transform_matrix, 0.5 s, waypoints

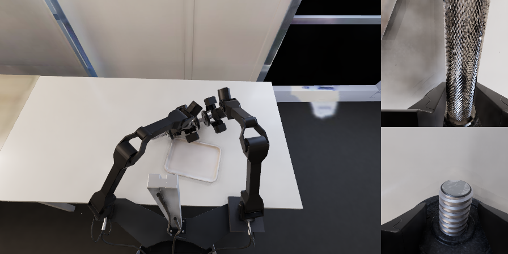R 477 -153 59, 32 40 -86, -80 -37 -47, 49. L 430 -52 56, 45 -15 -88, 85 38 37, 20. Camera -125 -49 985, 50 -1 -86, 2 -100 2
right matrix: 0.506 -0.802 0.317 0.477 -0.838 -0.370 0.401 -0.153 -0.204 -0.469 -0.859 0.059; gripper: 0.049
left matrix: -0.278 0.850 0.446 0.430 0.913 0.379 -0.153 -0.052 -0.299 0.365 -0.882 0.056; gripper: 0.020

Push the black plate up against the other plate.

right matrix: 0.509 -0.803 0.310 0.469 -0.835 -0.373 0.405 -0.136 -0.210 -0.465 -0.860 0.056
left matrix: -0.279 0.850 0.447 0.430 0.912 0.381 -0.153 -0.052 -0.301 0.365 -0.881 0.056; gripper: 0.002
